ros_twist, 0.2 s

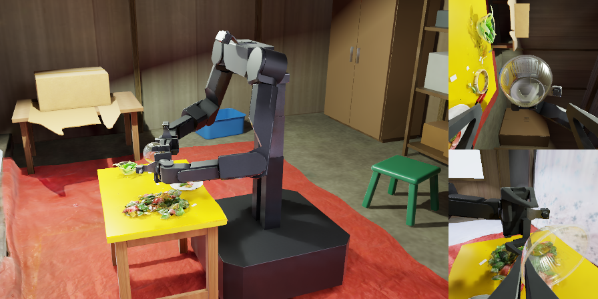R 466 -24 161, 36 93 3, 93 -36 0, 4. L 503 41 160, 0 -100 -4, 1 -4 100, 99. Base. Camera 835 1691 807, -33 -88 -34, -94 35 0

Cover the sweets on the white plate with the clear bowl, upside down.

right_twist: {linear: {x: 0.002, y: 0.000, z: -0.006}, angular: {x: 0.01, y: 0.02, z: -0.01}}
right_gripper: {position: 0.000}
left_twist: {linear: {x: -0.001, y: -0.002, z: 0.001}, angular: {x: 0.00, y: 0.00, z: 0.00}}
left_gripper: {position: 0.100}
cmd_vel: {linear: {x: 0.000, y: 0.000}, angular: {z: 0.00}}
